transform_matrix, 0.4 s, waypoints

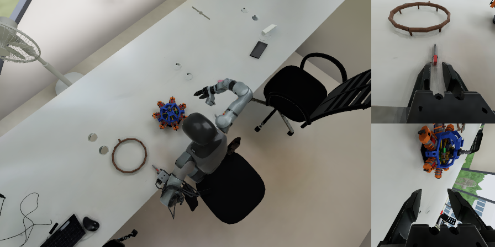R 265 -216 152, 50 60 -63, 41 48 78, 51. L 88 275 20, 86 6 -51, 8 -100 2, 21. Camera -76 196 1235, 23 -20 -95, -68 -74 -1
right matrix: -0.761 0.415 0.498 0.265 0.648 0.475 0.595 -0.216 0.010 0.776 -0.630 0.152; gripper: 0.051
left matrix: 0.504 0.085 0.860 0.088 0.059 -0.996 0.063 0.275 0.862 0.019 -0.507 0.020; gripper: 0.021

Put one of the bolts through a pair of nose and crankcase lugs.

right matrix: -0.761 0.414 0.499 0.265 0.648 0.475 0.595 -0.216 0.010 0.777 -0.630 0.152
left matrix: 0.505 0.085 0.859 0.103 0.054 -0.996 0.067 0.278 0.861 0.013 -0.508 0.011; gripper: 0.022
